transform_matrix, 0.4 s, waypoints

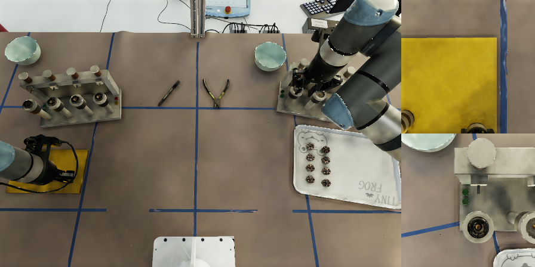R 565 -358 185, 0 0 -100, -22 -98 0, 39. L 306 433 49, 0 1 -100, -1 -100 -1, 25. Camera 186 -21 802, 35 0 -93, 0 -100 0
right matrix: 0.976 -0.219 -0.001 0.565 -0.219 -0.976 0.000 -0.358 -0.001 0.001 -1.000 0.185; gripper: 0.039
left matrix: 1.000 -0.013 -0.004 0.306 -0.013 -1.000 0.006 0.433 -0.004 -0.006 -1.000 0.049; gripper: 0.025

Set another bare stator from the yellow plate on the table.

right matrix: 0.976 -0.219 -0.001 0.565 -0.219 -0.976 0.000 -0.358 -0.001 0.000 -1.000 0.185
left matrix: 1.000 -0.013 -0.002 0.351 -0.013 -1.000 0.004 0.281 -0.002 -0.004 -1.000 0.110; gripper: 0.000
